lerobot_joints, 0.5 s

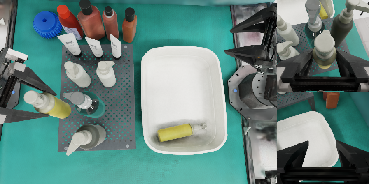R joints -17 -58 47 -5 55 5, 78 -261 278, 27 68 -69, 93 -36 1, 54. L joints -13 -40 38 -2 41 -1, -77 163 298, -20 -75 -63, -98 22 5, 40. Camera -127 -8 691, 18 -5 -98, 0 -100 5
{"right_j1.pos": -16.6, "right_j2.pos": -58.5, "right_j3.pos": 47.1, "right_j4.pos": -4.6, "right_j5.pos": 54.5, "right_j6.pos": 5.4, "right_grip.pos": 83, "left_j1.pos": -13.3, "left_j2.pos": -39.8, "left_j3.pos": 38.2, "left_j4.pos": -2.4, "left_j5.pos": 40.6, "left_j6.pos": -1.2, "left_grip.pos": 61}

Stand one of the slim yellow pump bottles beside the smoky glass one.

{"right_j1.pos": -16.6, "right_j2.pos": -58.5, "right_j3.pos": 47.1, "right_j4.pos": -4.6, "right_j5.pos": 54.5, "right_j6.pos": 5.4, "right_grip.pos": 84, "left_j1.pos": -13.1, "left_j2.pos": -37.6, "left_j3.pos": 42.8, "left_j4.pos": -2.7, "left_j5.pos": 34.5, "left_j6.pos": 2.4, "left_grip.pos": 0}
